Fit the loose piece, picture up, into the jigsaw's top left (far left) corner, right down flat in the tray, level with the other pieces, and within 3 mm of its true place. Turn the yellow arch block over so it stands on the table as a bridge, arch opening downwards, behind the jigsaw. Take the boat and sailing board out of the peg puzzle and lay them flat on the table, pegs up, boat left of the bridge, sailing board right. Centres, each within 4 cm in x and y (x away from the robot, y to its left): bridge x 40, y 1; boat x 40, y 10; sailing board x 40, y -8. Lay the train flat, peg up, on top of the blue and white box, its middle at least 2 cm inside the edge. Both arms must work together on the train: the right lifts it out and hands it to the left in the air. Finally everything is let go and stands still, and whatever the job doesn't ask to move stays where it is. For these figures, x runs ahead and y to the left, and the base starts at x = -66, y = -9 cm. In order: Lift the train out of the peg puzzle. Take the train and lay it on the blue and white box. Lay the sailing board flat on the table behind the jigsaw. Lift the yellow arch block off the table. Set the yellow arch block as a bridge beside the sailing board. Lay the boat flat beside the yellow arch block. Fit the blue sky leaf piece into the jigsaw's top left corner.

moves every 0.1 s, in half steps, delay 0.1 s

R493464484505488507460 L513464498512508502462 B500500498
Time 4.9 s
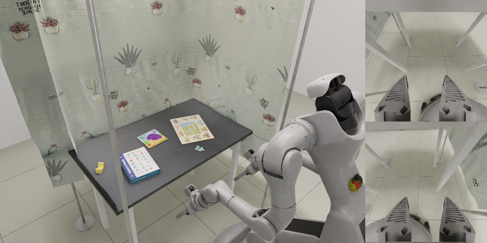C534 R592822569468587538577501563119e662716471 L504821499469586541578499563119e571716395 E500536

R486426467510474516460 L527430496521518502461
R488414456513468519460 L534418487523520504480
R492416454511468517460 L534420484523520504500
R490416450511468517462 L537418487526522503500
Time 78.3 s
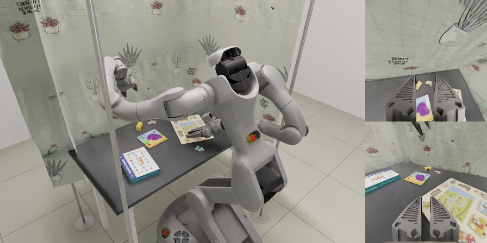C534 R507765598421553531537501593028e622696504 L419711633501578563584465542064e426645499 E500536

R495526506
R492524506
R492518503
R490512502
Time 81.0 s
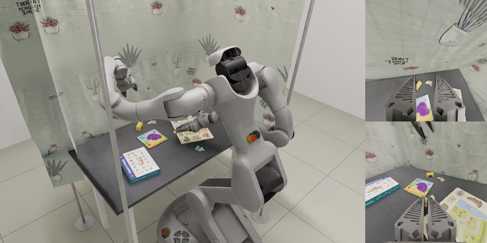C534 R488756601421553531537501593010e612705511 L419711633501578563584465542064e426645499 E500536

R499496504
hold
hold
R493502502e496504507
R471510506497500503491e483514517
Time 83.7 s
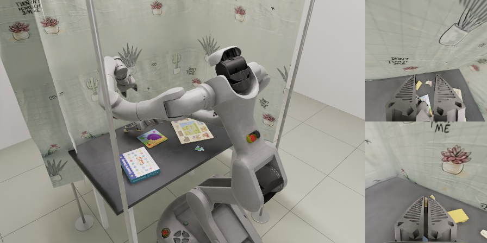C534 R409765616421553530536500593010e555710557 L419711633501578563584465542064e426645499 E500536

R498512499
R500524500
R500520497
R498518496
R498522496
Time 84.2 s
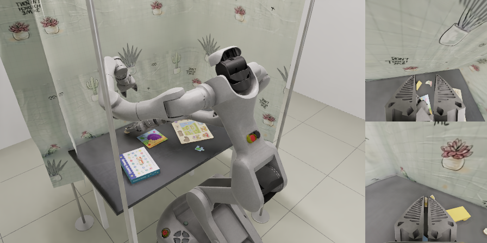C534 R409769616421553531536501593010e554710557 L419711633501578563584465542064e426645499 E500536

R500522497
R500516497
R498508496
R497502497
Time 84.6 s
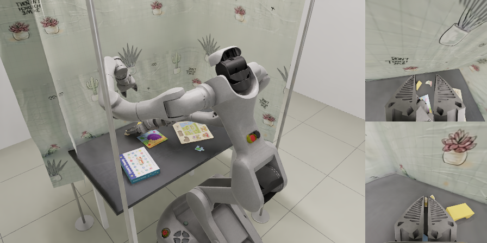C534 R409773616421553530536501593010e554710557 L419711633501578563584465542064e426645499 E500536

R497498497501500498519
R498498499501500498519
R501500498501500498516
hold
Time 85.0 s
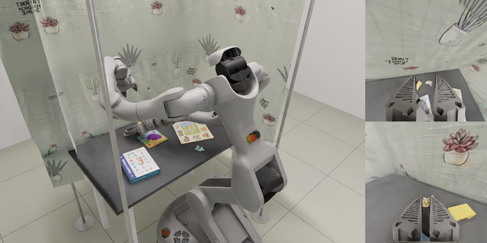C534 R409772616421553530536501593026e554710557 L419711633501578563584465542064e426645499 E500536

hold
hold
hold
R500480500
R500456500
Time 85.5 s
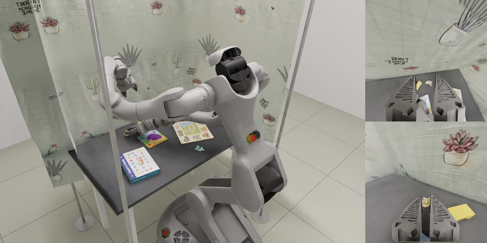C534 R408771615421553530536501593027e554710557 L419711633501578563584465542064e426645499 E500536

R503460503
R508476507
R518480516500502500500
R524476524500502503500
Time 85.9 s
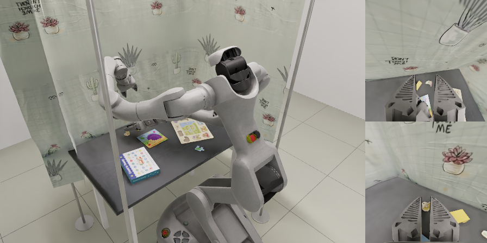C534 R409764616421552531536499593027e556711557 L419711633501578563584465542064e426645499 E500536

R547462541500502506500
R565450554502502507500
R574444561502502507500
R574446559502502507500
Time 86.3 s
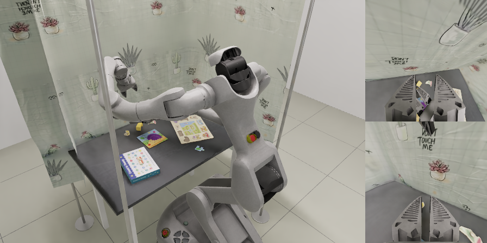C534 R418754625419549533537500593027e563713560 L419711633501578563584465542064e426645499 E500536

R572444560502504507500
R572446557502502507500
R571444556502502507500
R571444556502502507500
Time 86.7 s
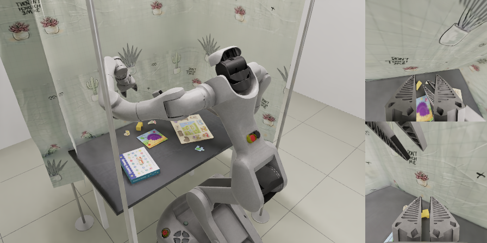C534 R434740639417543536540500592027e575715565 L419711633501578563584465542064e426645499 E500536

R569442555502502507500
R571444556503502505500
R571444556503502505500
R571442556502502507500
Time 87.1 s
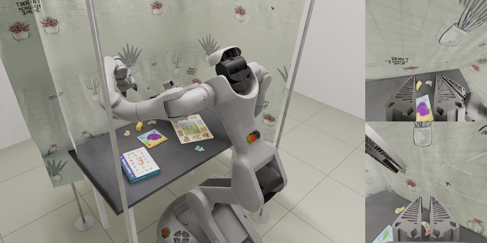C534 R448728651416538539541499591027e584715569 L419711633501578563584465542064e426645499 E500536

R569442555502502507500
R568442553502502507500
R568442553502502507500
R569442555502502507500
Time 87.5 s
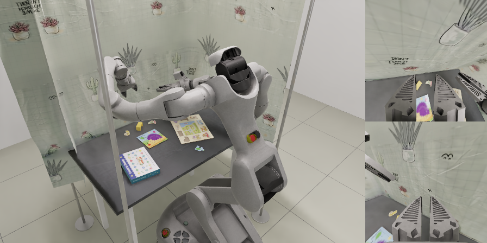C534 R460716662415533541543500590027e590714573 L419711633501578563584465542064e426645499 E500536

R568442556502502507500
R566440555502502507500
R539464531
R512492508
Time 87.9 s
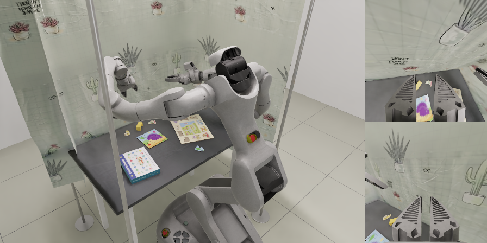C534 R473705673414528543545500589027e595712577 L419711633501578563584465542064e426645499 E500536

R501500496
R500500497
hold
hold
hold
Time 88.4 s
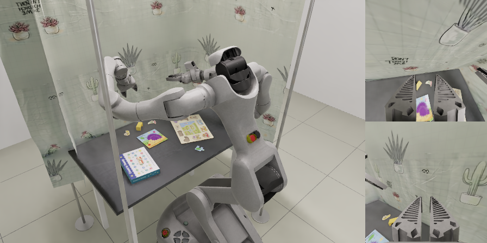C534 R474704674414528543545501589027e596711578 L419711633501578563584465542064e426645499 E500536

hold
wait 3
L516504503498504499500e502498507
L563518515496512499500e507498525
L630536528492524501500e516498548
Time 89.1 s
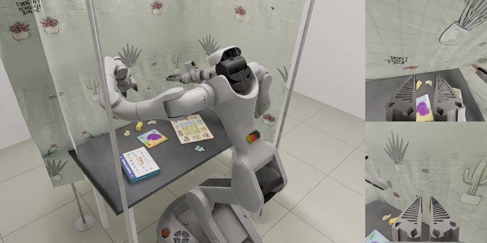C534 R474704674414528543545501589027e596711578 L423714633503579561585466540064e427645503 E500536

L694548533489536501500e526496570
L737558523486546504500e539494587
L765570500482552506500e551490597
L778580466479556509500e564486603
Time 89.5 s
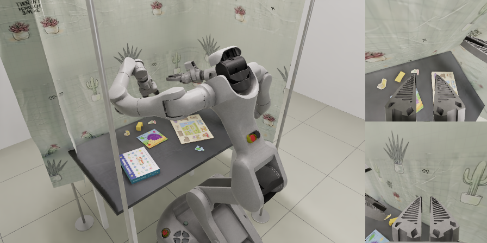C534 R474704674414528543545501589027e596711578 L461727636515585550593471521064e432645515 E500536

L767588430478558513500e575482600
L736594395477558517500e585480595
L694596371476556522500e593478586
L646594359478554526500e595478574
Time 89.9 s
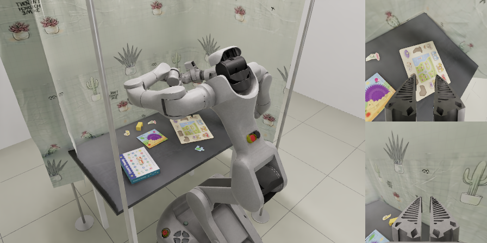C534 R474704674414528543545501589027e596711578 L514753613520596521597483483064e449642535 E500536

L598588357479548527500e591480560
L556576366482540527500e583484545
L525560389485534524500e571486535
L507542419490526518500e554488523
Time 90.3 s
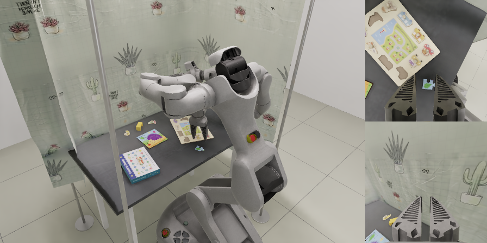C534 R474704674414528543545501589027e596711578 L527770585505600503590497457064e464639545 E500536

L501522453495514512500e532492512
L504504483499506504500e515496505
hold
hold
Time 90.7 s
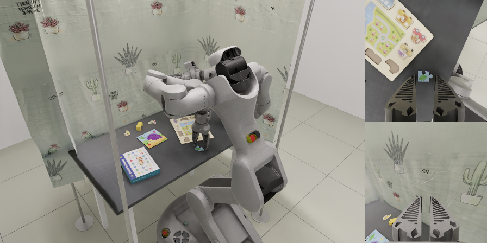C534 R474704674414528543545501589027e596711578 L527773579500600501587500451064e470638548 E500536

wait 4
L498502499
L498504499
L498506499e513484503
L497508500e516482506
L498502509
L499504504
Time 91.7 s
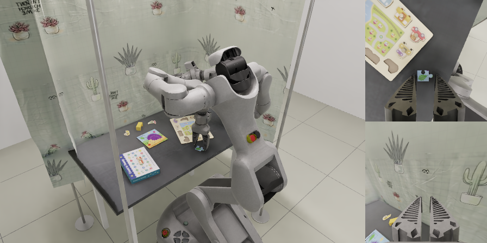C534 R474704674414528543545501590027e596711578 L527774578500600500587500451064e471636548 E500536

L497506503
L497506503
L499508504e509496502
L499508504500502500500e510496504
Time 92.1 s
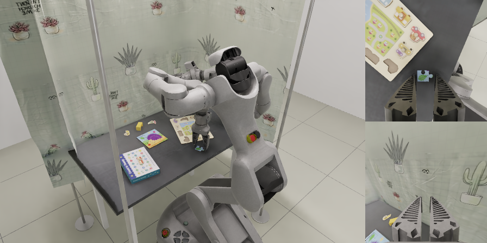C534 R474704674414528543545501590027e596711578 L527776577501600500587499451064e472636549 E500536

L496504507
L495504506
L495504503
L496502502
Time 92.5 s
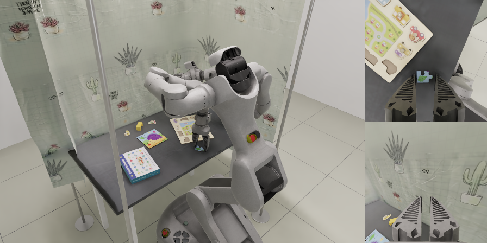C534 R474704674414528543545501590027e596711578 L527776578501600500587499450064e473636549 E500536

L496502502
L496502502
hold
hold
hold
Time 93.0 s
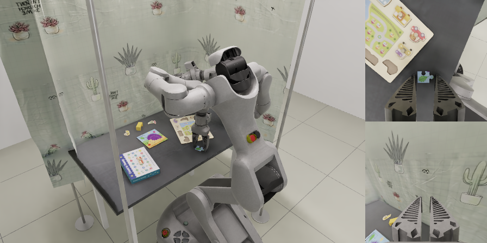C534 R474704674414528543545501590027e596711578 L526776579500600500587500450064e473636549 E500536

L500502500
L500504500
L500502500500500500480
L500500500500500500480
L500500500500500500492
hold
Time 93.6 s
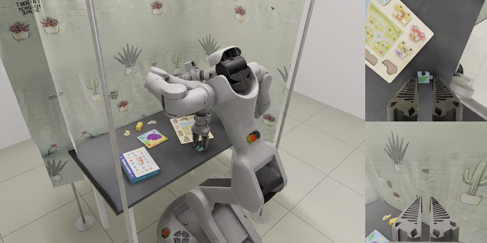C534 R474704674414528543545501590027e596711578 L526777578500600500587500450049e473636549 E500536

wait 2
L500496500500500500506
L500490500
L500486500
L501484498
L500480497
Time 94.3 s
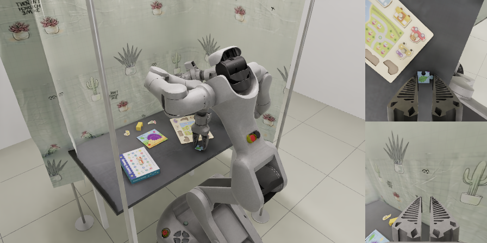C534 R474704674414528543545501590027e596711578 L526775579500600500586500450049e473635549 E500536

L498474499
L494476500
L490480502
L462466510500504500500
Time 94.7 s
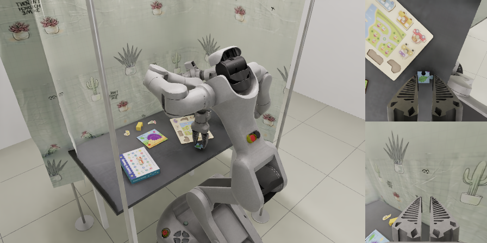C534 R474704674414528543545501590027e596711578 L525771579500600501586500450049e470631548 E500536

L436448516500506500500e465450483
L413438527502508501500e457442476
L410434531502508501500
L409436529500508500500
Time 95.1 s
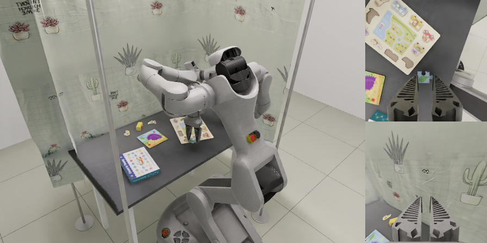C534 R474704674414528543545501590027e596711578 L511761583501600500583500444049e464623544 E500536

L408436526500508500500
L407436525502506501500e469444468
L408436526502506501500e479440469
L410432531502508501500
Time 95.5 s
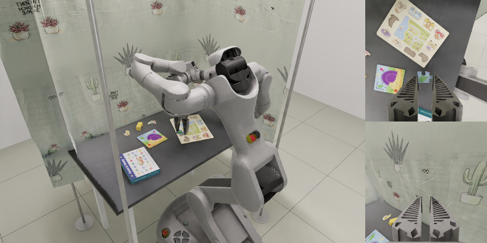C534 R474704673414528543545501590027e596711578 L494749587501600500579499439049e457615538 E500536

L413432527502506501500
L446460514e493466481
L482484506e505476494
L502494507
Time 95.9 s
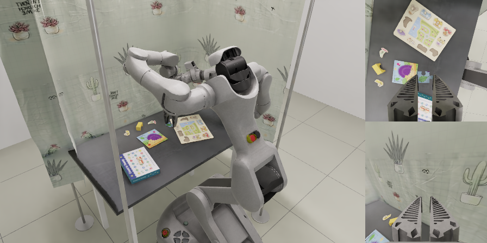C534 R474704673414528543545501590027e596711578 L481741591499600500578501437049e454608534 E500536

L510496504
L510498501
L507498501
L504498501
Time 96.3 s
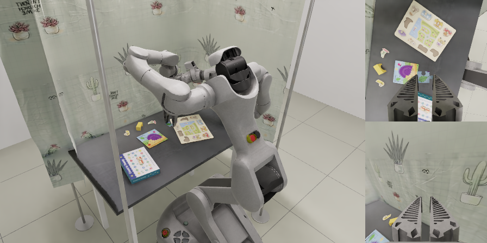C534 R474704673414528543545501590027e596711578 L482741591500600500577500437049e455608534 E500536

hold
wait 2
L498506506e503504503
L489528522501496496500e505512510
L466556545505492494500e507526517
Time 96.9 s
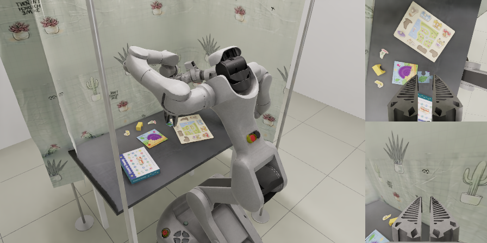C534 R474704673414528543545501590027e596711578 L482742592502600500578499438049e455609535 E500536

L446576562507492492500e510540522
L427588566508496494500e512550526
L408590558507502498500e515556526
L394584543504510501500e516558524
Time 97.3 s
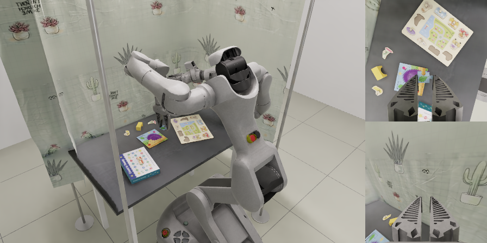C534 R474704674414528543545501590027e596711578 L469757602506600504580498440049e457616538 E500536

L388574525502518504500e516556522
L393560505498524506500e514552517
L404542491493526508500e512544513
L424528484493522508500e511534509
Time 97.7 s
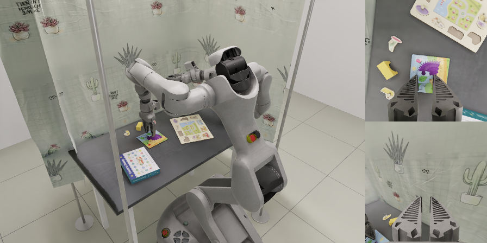C534 R474704674414528543545501590027e596711578 L444772605503600502570500429049e459627542 E500536

L454516486496514505500e506520505
L483506496497506503500e503508503
L494502500
L496502499
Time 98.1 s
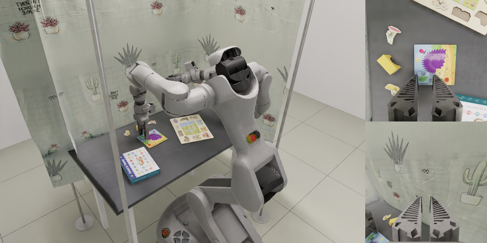C534 R474704674414528543545501590027e596711578 L439773603501600500566499425049e460630543 E500536

L493502496
L494502498
L494502498
L496500499
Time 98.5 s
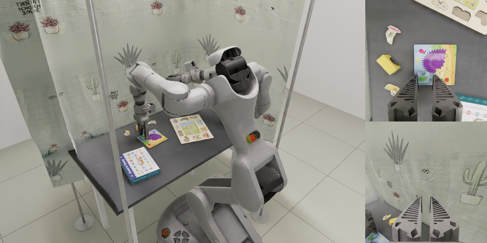C534 R474704674414528543545501590027e596711578 L439774603501600500566499425049e460630543 E500536

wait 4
L500502500
L500504500
L500506500
L498506499
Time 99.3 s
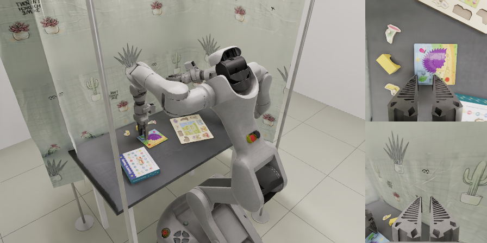C534 R474704674414528543545501590027e596711578 L438774603500600500566500425049e460631543 E500536

L500506500
hold
hold
hold
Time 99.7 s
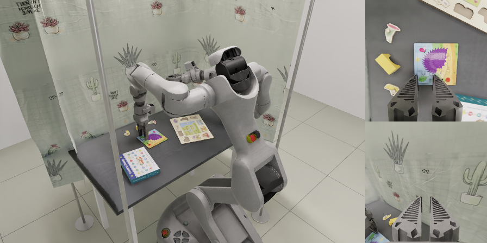C534 R474704674414528543545501590027e596711578 L438775603500600500566500425049e461632544 E500536

hold
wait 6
L500500500500500500514
L500500500500500500509
hold
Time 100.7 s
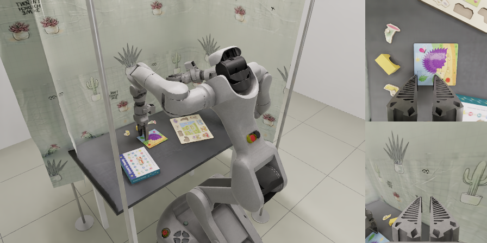C534 R474704674414528543545501590027e596711578 L438775603500600500566500425059e461632544 E500536

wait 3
L500496500
L500492500
L502494501500500500475
L503496503500500500475
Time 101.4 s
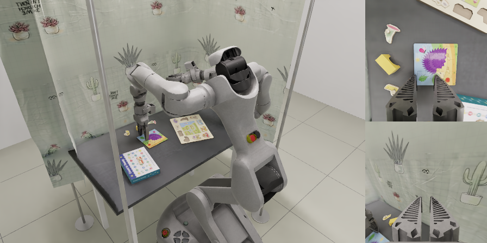C534 R474704674414528543545501590027e596711578 L438774603500600500566500425043e461631544 E500536

L503496503500500500491
hold
hold
L499500502
